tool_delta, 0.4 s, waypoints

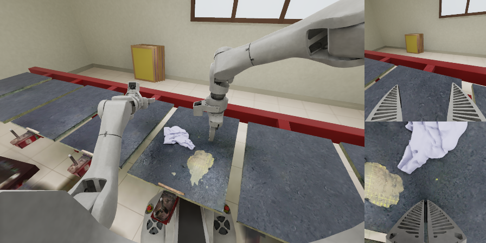R 139 531 524, 1 100 0, 15 -1 99, 4. L -231 432 746, -5 43 90, 100 3 3, 119. Base. Camera 557, -1 62 78, 100 1 0

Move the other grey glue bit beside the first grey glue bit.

R495499497501500501496 L500500500 B500500500
